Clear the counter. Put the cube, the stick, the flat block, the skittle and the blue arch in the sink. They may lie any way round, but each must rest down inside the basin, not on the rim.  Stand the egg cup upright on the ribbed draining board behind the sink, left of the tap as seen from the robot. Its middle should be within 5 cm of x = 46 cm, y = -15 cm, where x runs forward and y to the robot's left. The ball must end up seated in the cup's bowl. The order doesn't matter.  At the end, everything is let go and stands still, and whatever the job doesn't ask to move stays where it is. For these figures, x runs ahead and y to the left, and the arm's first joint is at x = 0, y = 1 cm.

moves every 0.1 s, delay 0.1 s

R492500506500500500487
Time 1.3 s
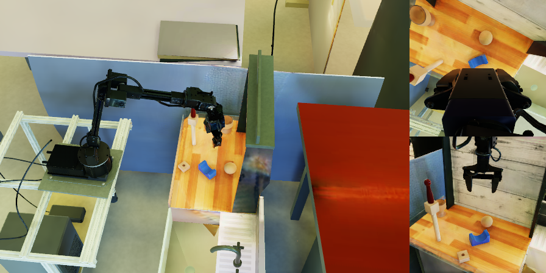C552 R504764452505600505468497595056

R482503512500500502487
R473502517498489503492
R469500524497476502500
R467500527497468502500
R467500528497465502500
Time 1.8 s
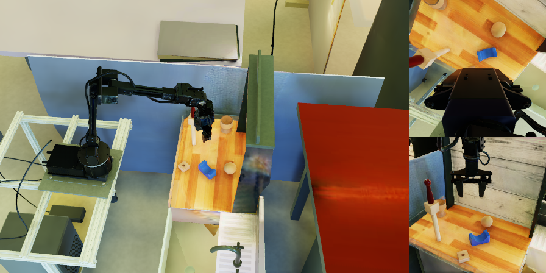C552 R495765457502600504452497588044

R468500528496464503500
R469501528496464503500
R476501526497476503500
R482502525498487503500
R492502519499493502500
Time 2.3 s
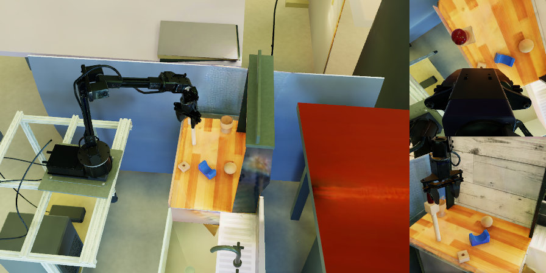C552 R483764469501600501417500555044

R497503514498496502500
R499504507498498502500
R498503504
R497504501
R498504501
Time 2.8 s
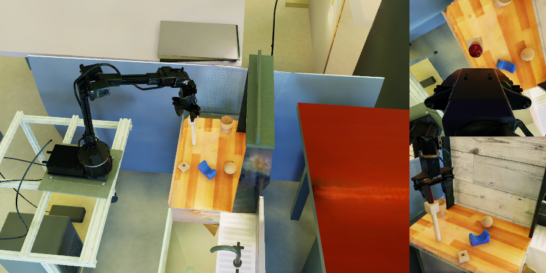C552 R483763473502600501414501552044

R497504500
R497504500
R497504500
R498504500
R497504500
R497504500
R497504500
R497504500
R497504501
R497504500
R497504500
R498503500
R497504500
R497504500
R498503500
R498504500
R497504501
R497504500
R497504500
R497503500
R497504500
R501503509
R505502517
R506503521498499503500
R505505522498498503500
R504506517498498503500
R502505512498499503500
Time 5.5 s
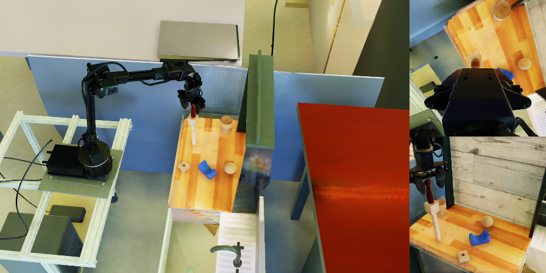C552 R488762481504600503415502552044

R498506506498499504500
R497505503498499503500
R496505501498499503500
R496504501498499503500
R496504500498499503500
R496504500498499503500
R496505500498499503500
R496505500498499503500
R496504501498499502500
R496504500498499502500
R496504500498499503500
R496504500498500503500
R497504500498500502500
R496505500498499503500
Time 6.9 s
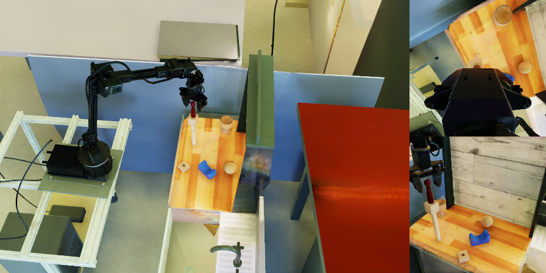C552 R488762483503600502414501552044

R496504500498499503500
R497504500498499502500
R496505500498499502500
R496504500498499503500
R497504500498499503500
R496505499498499503500
R496504500498499503500
R496504500498499502500
R496505500498499503500
R496505500498499503500
R496504500498499502500
R495503499498499502464
R494502500498499503464
R495499500498499502477
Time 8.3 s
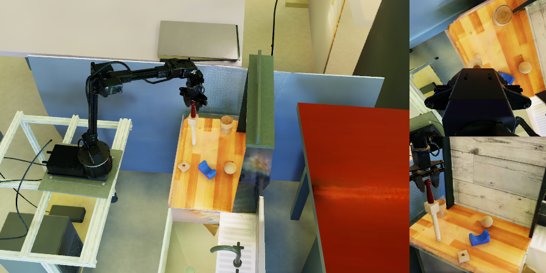C552 R488762483503600502415501552031

R495498500498499502492
R495498500498499503492
R496498500498499503492
R497497500
R497496500
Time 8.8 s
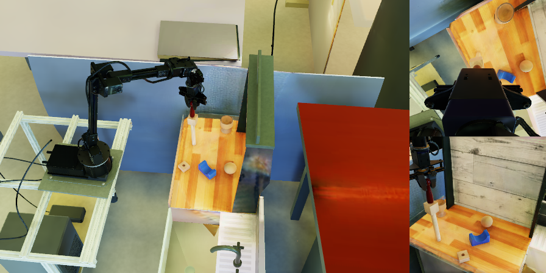C552 R488761483501600501414500552016

R497491500
R497487499
R497492486499501501490
R497500473
R495513452499506501490
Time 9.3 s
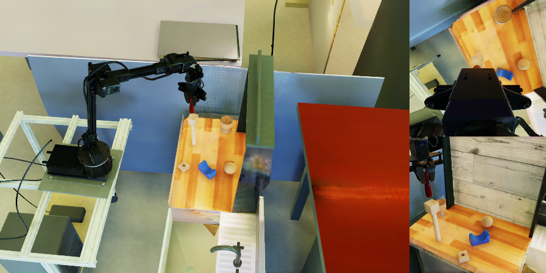C552 R487756482501600501414500551016

R495525435499512502490
R494527427499518502490
R494524426499521502490
R492524427499522502490
R491525427500523502490
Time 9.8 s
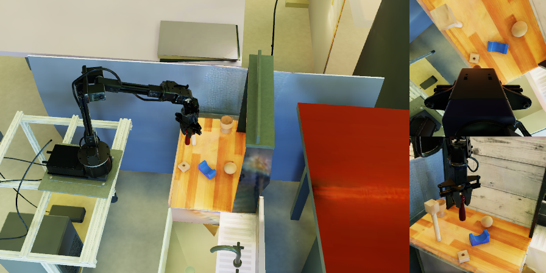C552 R485766457500600500424500565016

R491526428500522502490
R490526428500523503490
R488527428500523503490
R486530429501523504490
R485530429502523504490
